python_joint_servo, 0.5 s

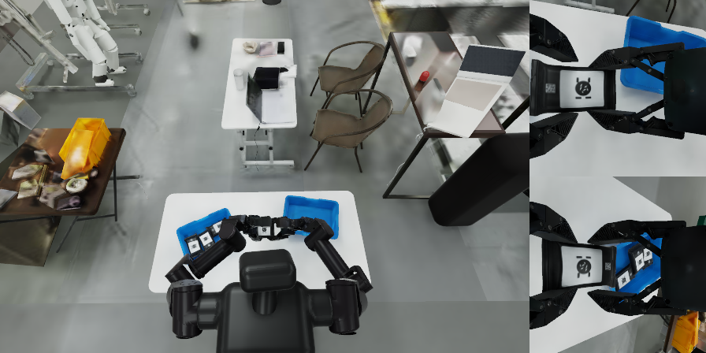R joints -19 -25 33 -87 14 7 59, 439 -12 182, 14 73 -67, 98 0 21, 64. L joints -28 25 -51 -105 -36 49 -68, 441 26 190, 20 -35 -92, -98 0 -21, 77. Camera -114 -18 1574, 54 1 -84, -1 -100 -2
right.servo_j([-0.323, -0.439, 0.582, -1.523, 0.244, 0.118, 1.031])
right.gripper.move(0.064)
left.servo_j([-0.488, 0.434, -0.896, -1.837, -0.635, 0.852, -1.183])
left.gripper.move(0.077)

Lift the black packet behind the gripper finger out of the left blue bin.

right.servo_j([-0.091, -0.524, 0.349, -1.768, 0.155, 0.364, 0.888])
right.gripper.move(0.042)
left.servo_j([-0.313, 0.495, -0.746, -2.060, -0.684, 1.172, -1.136])
left.gripper.move(0.090)
